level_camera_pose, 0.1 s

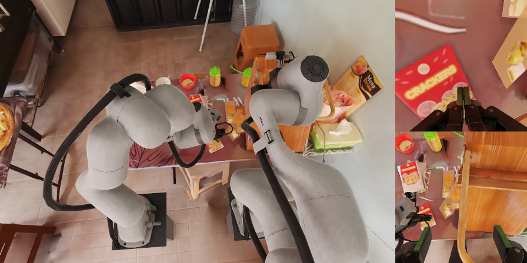R 256 692 545, -4 87 49, 100 0 8, 85. L 82 1086 534, 34 94 2, 94 -34 6, 0. Camera 1103, -2 88 47, 100 2 0
R564673386496587549600500508085 L521772383534594502594466506000

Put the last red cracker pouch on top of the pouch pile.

R564673386496587549600500508086 L517777383534594502594466507000
